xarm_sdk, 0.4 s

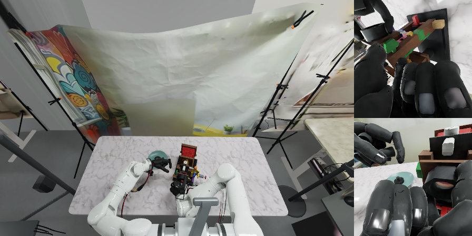R 388 31 198, 90 -43 -3, -30 -68 66, 49, tips 5 -118 215, 22 -174 205, 12 -122 113, 25 -126 115, 25 -115 98. L 437 115 218, -51 -78 -36, 84 -36 -41, 32, tips -16 147 191, -5 178 196, -9 130 109, -4 127 98, 8 126 85. Camera -88 66 1320, 69 -1 -73, -1 -100 1
right.set_servo_cartesian([388.4, 30.8, 197.9, 92.9, -48.4, 62.1])
right.set_gripper_position(461)
right.move_thumb(5.3, -117.9, 214.9)
right.move_index(21.6, -174.2, 204.5)
right.move_middle(12.3, -121.8, 112.6)
right.move_ring(25.3, -125.7, 114.7)
right.move_little(25.2, -114.6, 97.9)
left.set_servo_cartesian([437.5, 115.0, 217.6, -131.6, 57.1, 110.5])
left.set_gripper_position(289)
left.move_thumb(-16.5, 146.7, 191.2)
left.move_index(-5.2, 178.0, 195.9)
left.move_middle(-8.6, 130.3, 109.1)
left.move_ring(-3.9, 126.5, 97.7)
left.move_little(8.5, 126.0, 85.3)

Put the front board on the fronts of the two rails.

right.set_servo_cartesian([399.6, 27.2, 198.2, 92.4, -48.4, 62.7])
right.set_gripper_position(23)
right.move_thumb(5.1, -117.8, 215.0)
right.move_index(21.3, -174.6, 204.7)
right.move_ring(25.2, -125.7, 114.6)
right.move_little(25.0, -114.6, 97.7)
left.set_servo_cartesian([437.4, 115.3, 217.5, -131.5, 57.1, 110.6])
left.set_gripper_position(282)
left.move_thumb(-16.4, 146.4, 191.3)
left.move_index(-5.5, 178.4, 196.0)
